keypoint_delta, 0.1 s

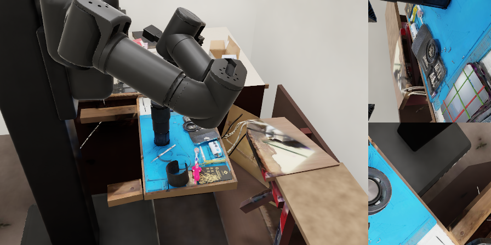R -80 611 998, -37 90 21, 52 1 85, 84. L -125 660 1207, 76 50 -41, 48 0 88, 90. Camera 836, 0 60 80, 100 0 0

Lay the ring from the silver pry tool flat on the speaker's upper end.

R511458495504501505500500497 L500500500502500504498500496
